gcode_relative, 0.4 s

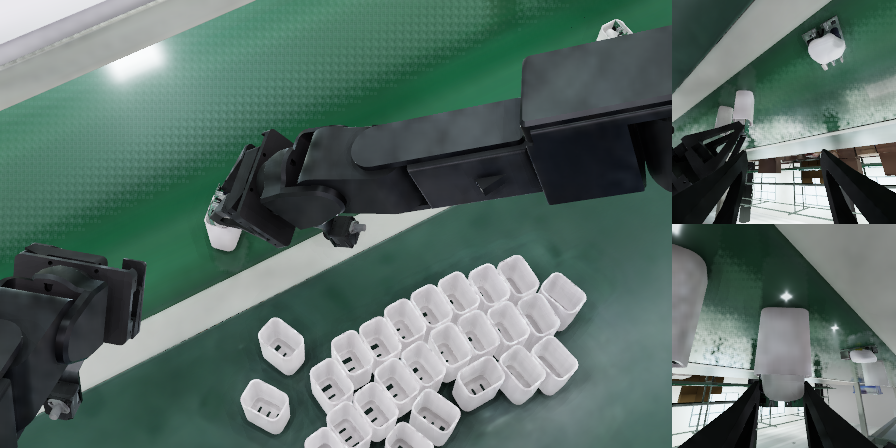R 581 98 66, 49 48 -72, -71 71 -1, 33. L 536 236 129, 50 -41 -77, 64 77 1, 57. Camera 121 226 915, 40 -23 -89, -49 -87 0

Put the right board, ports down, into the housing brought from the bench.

T1 G91 G1 X-0.3 Y0.1 Z-0.1 A0.0 B-0.5 C-0.1 S57.5
T2 G91 G1 X0.0 Y0.0 Z0.0 A0.0 B0.0 C0.0 S57.9
